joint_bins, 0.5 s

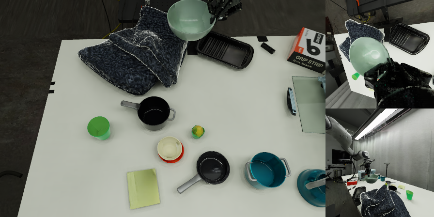R joints 13 2 8 -117 -15 112 31, 513 125 255, -3 -28 -96, 6 96 -28, 7. Camera 1139 -56 821, -45 0 -89, 2 100 -1

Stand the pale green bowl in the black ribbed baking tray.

136 135 136 120 127 140 138 0
